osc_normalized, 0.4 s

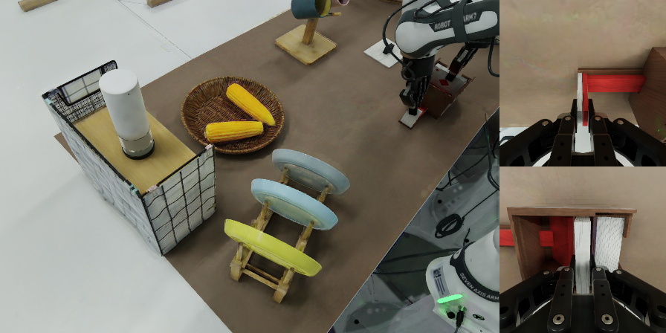R 333 -62 96, -2 1 -100, -1 -100 -1, 18. L 348 112 63, -40 -1 -92, -2 -100 2, 14. Camera 246 960 732, 35 -45 -82, -72 -69 7

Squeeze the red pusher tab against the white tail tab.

[-0.001, 0.011, -0.017, 0.000, 0.000, 0.000, 1.00, 0.000, 0.000, 0.000, 0.000, 0.000, 0.000, 1.00]
